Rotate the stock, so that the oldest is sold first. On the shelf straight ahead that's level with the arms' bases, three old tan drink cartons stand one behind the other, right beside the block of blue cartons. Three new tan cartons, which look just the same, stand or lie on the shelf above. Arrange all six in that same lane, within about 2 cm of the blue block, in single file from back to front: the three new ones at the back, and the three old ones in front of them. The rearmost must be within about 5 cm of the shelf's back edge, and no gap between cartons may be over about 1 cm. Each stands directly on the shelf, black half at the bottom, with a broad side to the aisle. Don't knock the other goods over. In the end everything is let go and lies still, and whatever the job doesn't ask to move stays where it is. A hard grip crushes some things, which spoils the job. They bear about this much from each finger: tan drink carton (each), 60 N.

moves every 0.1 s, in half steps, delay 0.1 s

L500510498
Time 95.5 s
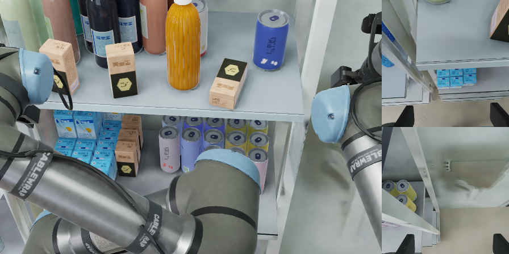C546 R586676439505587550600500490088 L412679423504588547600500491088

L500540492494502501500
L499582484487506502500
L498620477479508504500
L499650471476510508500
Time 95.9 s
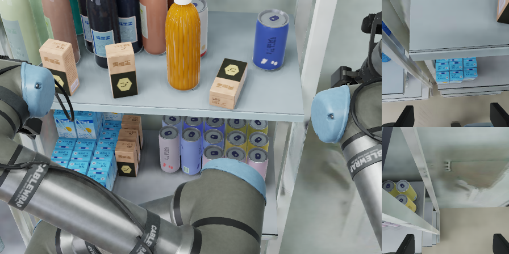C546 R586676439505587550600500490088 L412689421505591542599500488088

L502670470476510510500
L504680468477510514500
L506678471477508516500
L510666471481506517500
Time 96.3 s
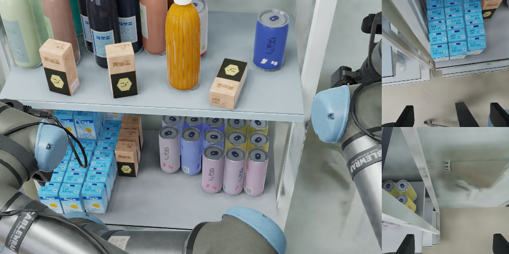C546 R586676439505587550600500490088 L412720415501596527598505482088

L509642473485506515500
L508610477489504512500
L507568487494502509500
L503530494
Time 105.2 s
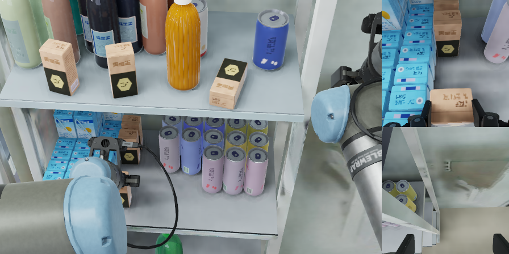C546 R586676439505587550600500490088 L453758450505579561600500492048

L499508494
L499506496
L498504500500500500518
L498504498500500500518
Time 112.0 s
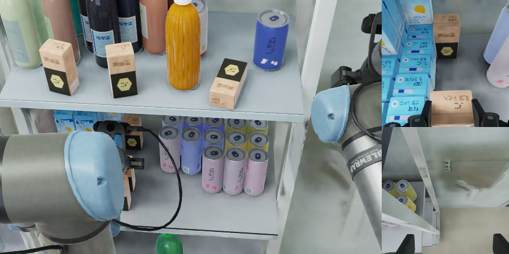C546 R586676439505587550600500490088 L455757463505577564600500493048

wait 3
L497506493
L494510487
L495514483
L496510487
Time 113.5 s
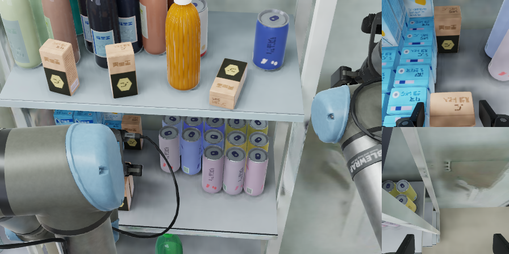C546 R586676439505587550600500490088 L454760460505577564600500492066

L499492494
L498484487
L499480484
L500474480
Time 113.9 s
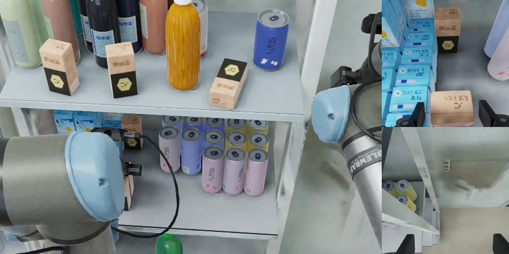C546 R586676439505587550600500490088 L454758459505577564600500492066

L499474482
L499476484
L498488489
L499496496
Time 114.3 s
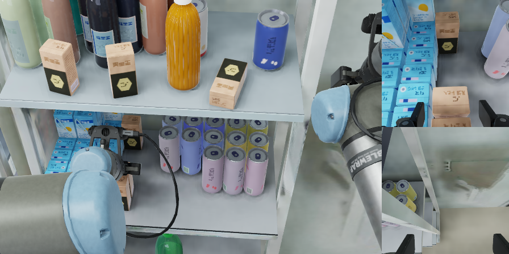C546 R586676439505587550600500490088 L453753456505577564600500492066

hold
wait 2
L501498516
L503490560504500501500
L506484615506500499500
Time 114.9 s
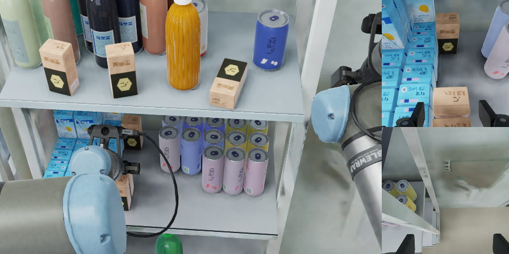C546 R586676439505587550600500490088 L453752458505577564600500492066

L511490657508498500500
L517504668508498500500
L520520649508498500500
L515520601
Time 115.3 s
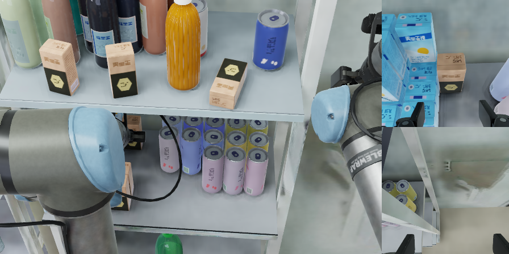C546 R586676439505587550600500490088 L455751485505573568600500493066

L508512544
L502502511
L502502498
hold
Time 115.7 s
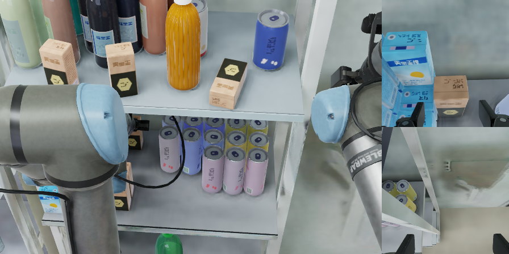C546 R586676439505587550600500490088 L457753494505572569600500493066

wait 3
L502508509498500500500
L502514519496500501500
L501512516
L501512516496502499500
L501512516
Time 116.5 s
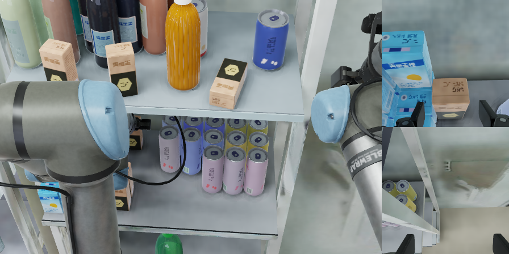C546 R586676439505587550600500490088 L457755496504574568600500493066

L501514518
L499512516
L499510516
L501510516
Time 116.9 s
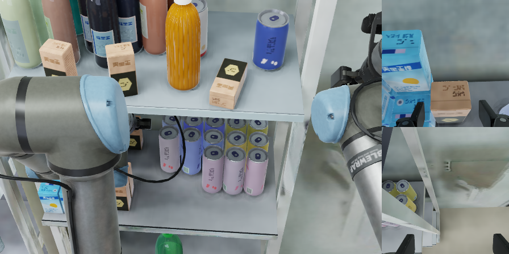C546 R586676439505587550600500490088 L457758499506574567600499492066

L500506512
L502506513
L500506512
L500506510
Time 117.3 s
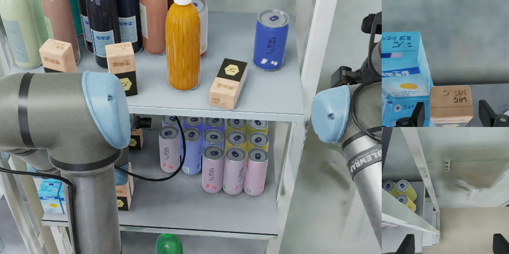C546 R586676439505587550600500490088 L457759501506574567600500492066

L499502504500500502464
L500498502500500502464
L500498502500500500466
L502498502500500500481
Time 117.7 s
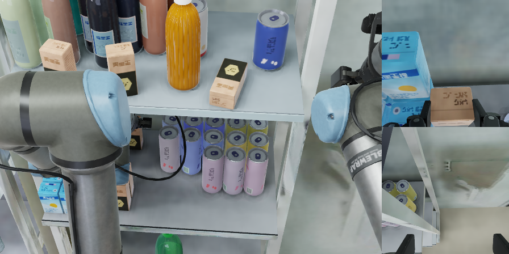C546 R586676439505587550600500490088 L457760502505574567600500492049

L502498502500500500482
L500500502500500500482
L500496500500500500482
L500492500
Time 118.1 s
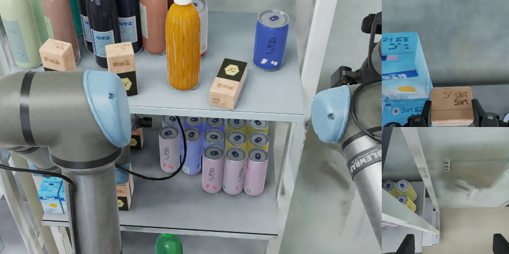C546 R586676439505587550600500490088 L458760502505574567600500492048

L500484492
L503478484
L504476480
L502484488
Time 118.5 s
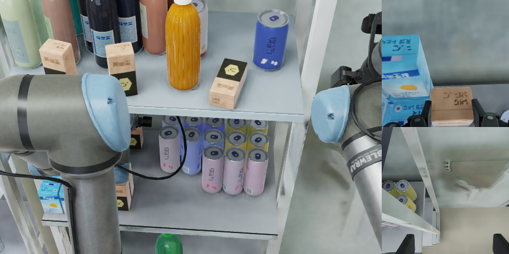C546 R586676439505587550600500490088 L458757500505575566600500492048

L501492496
hold
hold
L496498467
L487498396
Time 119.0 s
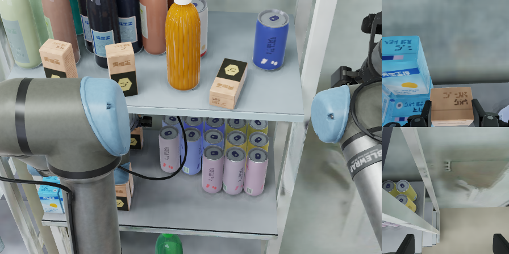C546 R586676439505587550600500490088 L458756498505575566600500492048

L483500332
L485502344
L493500419
L498498479
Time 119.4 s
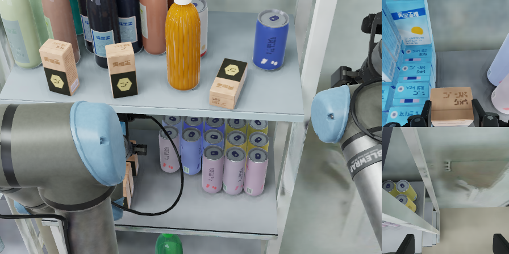C546 R586676439505587550600500490088 L456757474505575566600500492048

hold
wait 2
L497506493
L494512487
L493514484
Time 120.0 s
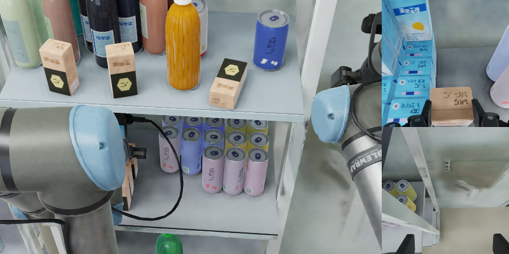C546 R586676439505587550600500490088 L455757472505574567600500492048

L496512489
L497510493
L499508496
L498506498
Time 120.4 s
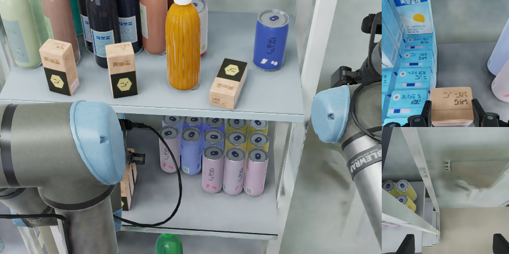C546 R586676439505587550600500490088 L455759470505574567600500492048

L498504500500500500518
L498504500500500500518
L498500500500500500518
L500500500500500500509
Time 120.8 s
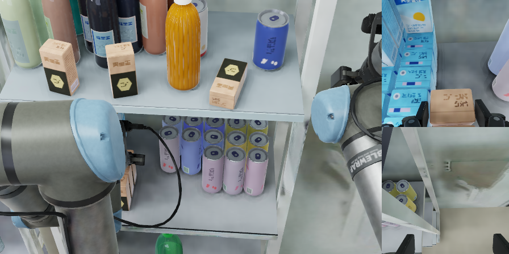C546 R586676439505587550600500490088 L455760470505574567600500492062

L498496498
L499494496
L498484489
L499478484502500498500
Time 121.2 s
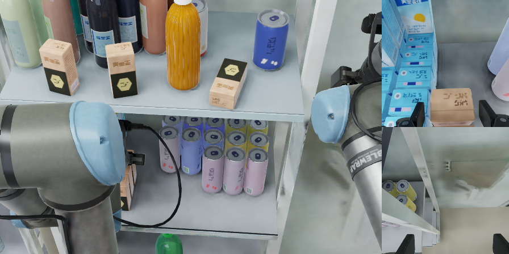C546 R586676439505587550600500490088 L455759469505574567600500492066

L498472481504500499500
L498474481506500499500
L497478485
L498488491
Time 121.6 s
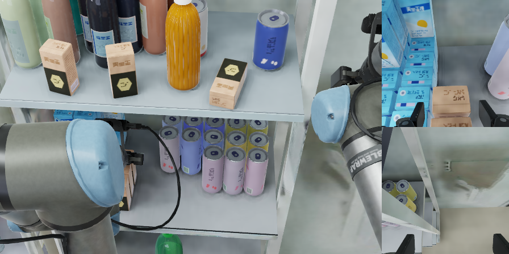C546 R586676439505587550600500490088 L454754466505572569600500492066

L498496498
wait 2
L503498496
L515486485500500502500
L528468469501502504500
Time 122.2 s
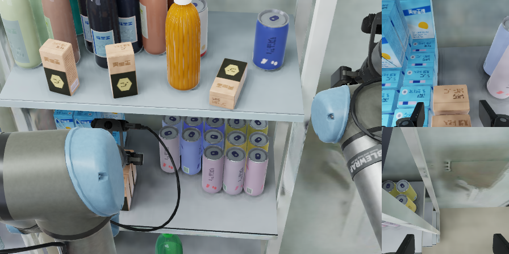C546 R586676439505587550600500490088 L455752465505572569600500492066

L544448449503502507500
L549432434504502509500
L553422414506502511500
L546414401508502510500
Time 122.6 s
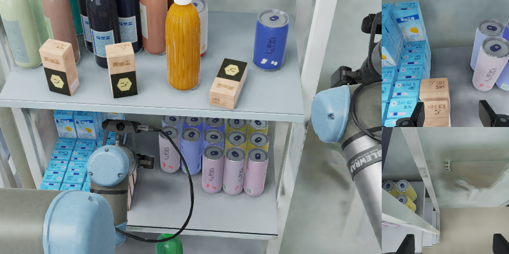C546 R586676439505587550600500490088 L462743455503571570600505491066

L538410389511502508500
L526410385513502509500
L512412384515502507500
L499420388515502505500
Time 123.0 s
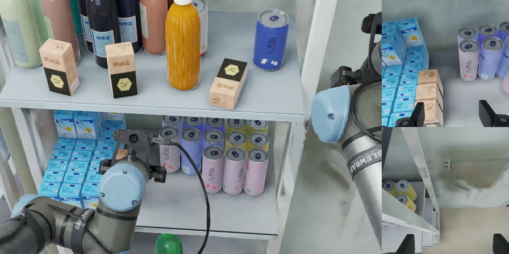C546 R586676439505587550600500490088 L468727435499567575599511491066

L489430398514502503500
L484444415512502502500
L482458437510502500500
L487474463506502499500
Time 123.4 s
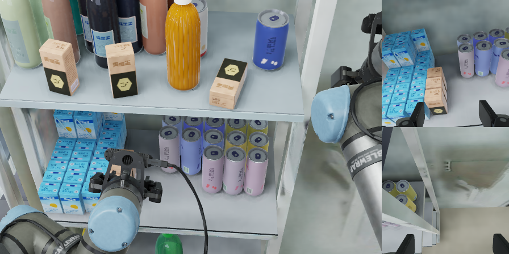C546 R586676439505587550600500490088 L466715418499560580599514491066

L495488485
L499498496
hold
hold
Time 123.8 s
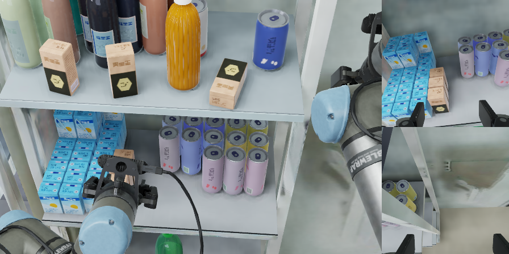C546 R586676439505587550600500490088 L465713414500559581598514490066

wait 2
L501488504502498500500
L501458515502494498500
L505414529503486496500
L504374542503480493500
L507346550506476491500
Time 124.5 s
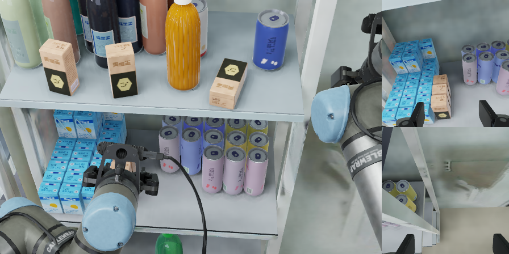C546 R586676439505587550600500490088 L466703417496557582599513496066

L506328554508476489500
L506320556508474489500
L504322552510476490500
L505338548510476492500
